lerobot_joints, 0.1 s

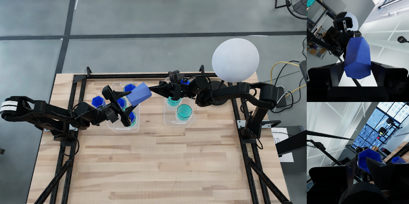R joints -21 105 54 68 -25 61, 108 26 319, -9 95 30, 58 29 -76, 25. L joints 6 76 19 74 -15 52, 79 106 295, 34 -89 29, 55 44 71, 55. Camera -285 20 1018, 43 0 -90, -1 -100 -1
{"right_j1.pos": -20.9, "right_j2.pos": 104.5, "right_j3.pos": 54.1, "right_j4.pos": 68.3, "right_j5.pos": -25.0, "right_j6.pos": 61.1, "right_grip.pos": 32, "left_j1.pos": 5.6, "left_j2.pos": 76.4, "left_j3.pos": 19.5, "left_j4.pos": 74.3, "left_j5.pos": -15.1, "left_j6.pos": 52.2, "left_grip.pos": 68}

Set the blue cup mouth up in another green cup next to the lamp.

{"right_j1.pos": -20.1, "right_j2.pos": 105.8, "right_j3.pos": 56.6, "right_j4.pos": 66.9, "right_j5.pos": -24.3, "right_j6.pos": 60.7, "right_grip.pos": 19, "left_j1.pos": 5.6, "left_j2.pos": 76.4, "left_j3.pos": 19.5, "left_j4.pos": 74.3, "left_j5.pos": -15.1, "left_j6.pos": 52.2, "left_grip.pos": 16}
